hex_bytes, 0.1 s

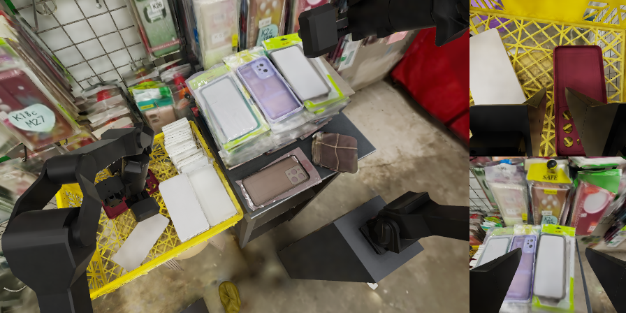R 157 266 392, -36 63 68, 88 -1 47, 86. L -290 649 186, -36 89 -28, -60 1 80, 25. Camera 752, 0 89 45, 100 0 0

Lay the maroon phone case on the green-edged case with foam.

8008008008008008000157EE805817800800800B29
